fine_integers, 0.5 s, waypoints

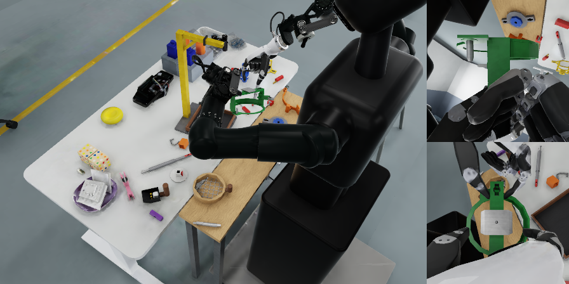R 363 -48 290, -11 76 -65, 89 -21 -40, 67, tips -14 101 193, -13 191 200, -26 128 150, -48 134 143, -69 139 137. L 369 18 272, -39 -80 -46, 89 -22 -39, 22, tips 57 134 191, 60 179 201, 60 135 146, 80 139 136, 101 145 128. Camera -145 775 1143, 40 -48 -78, -77 -64 0
36334,-4846,28993,-19337,-12712,-4524,6745,-1416,10132,19291,-1344,19098,19952,-2630,12755,14971,-4773,13387,14346,-6882,13925,13731,36861,1836,27155,17170,17173,-14063,2186,5709,13430,19111,6014,17905,20070,5975,13537,14610,7971,13928,13622,10060,14465,12829

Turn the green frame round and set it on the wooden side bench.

35859,-2359,26839,-19358,-12570,-4535,6532,-1416,10120,19290,-1342,19108,19950,-2630,12755,14971,-4773,13387,14346,-6882,13925,13731,36864,1861,27155,17172,17166,-14065,0,5706,13430,19112,6014,17823,20054,5975,13537,14610,7971,13928,13622,10060,14465,12829
